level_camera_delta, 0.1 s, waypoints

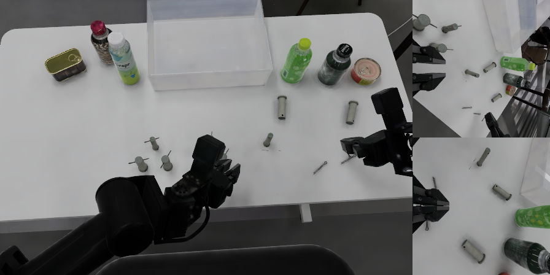R 351 770 294, -34 85 40, 88 13 46, 2. L 58 737 223, 53 63 57, 81 -19 -56, 16. Camera 846, 0 93 38, 100 0 0

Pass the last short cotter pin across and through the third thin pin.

R464488500503534520498 L527498512492507491501
